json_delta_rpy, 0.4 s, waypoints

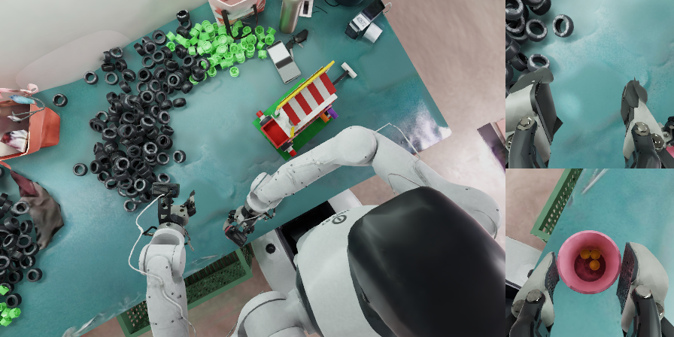R 175 280 83, -32 75 -57, 92 39 -1, 53. L 369 341 257, 56 -32 -76, -50 -87 0, 56. Camera 296 130 1265, 4 -2 -100, -48 -88 0

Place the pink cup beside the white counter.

{"right": {"position": {"x": -31.2, "y": -84.2, "z": 126.0}, "rotation": {"roll": -3.6, "pitch": 1.3, "yaw": 9.6}, "grip": 0.10}, "left": {"position": {"x": -0.1, "y": -0.2, "z": 0.0}, "rotation": {"roll": -0.1, "pitch": 0.1, "yaw": 0.0}, "grip": 0.47}}
